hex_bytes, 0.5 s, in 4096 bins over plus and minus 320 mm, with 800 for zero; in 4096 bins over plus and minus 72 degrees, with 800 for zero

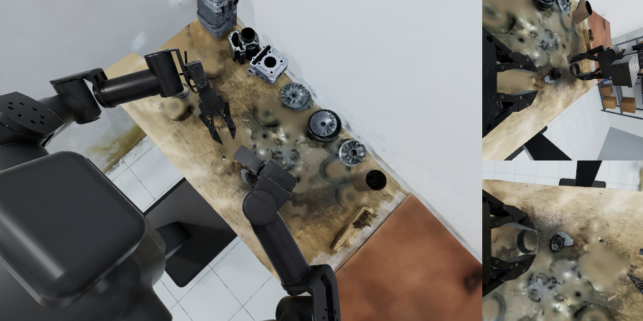R 92 809 67, -1 100 0, 62 0 78, 55. L -45 776 227, 35 66 -67, -91 5 -42, 39. Camera 912, 1 98 18, 100 -1 0

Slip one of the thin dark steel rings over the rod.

87282D8048058017D1ADC8008008008008008009D3
